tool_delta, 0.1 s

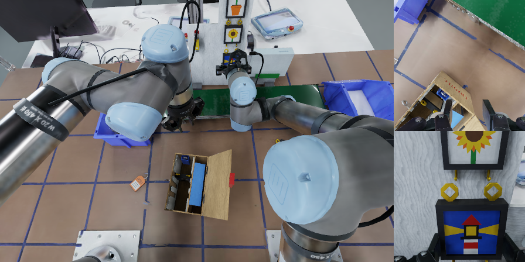R 114 619 601, -1 51 86, 100 0 1, 72. L -67 522 260, 0 100 0, 83 -1 55, 40. Camera 814, -5 91 41, 100 6 0

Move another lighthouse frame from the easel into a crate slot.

R472484427532517488488 L516551487500500460501
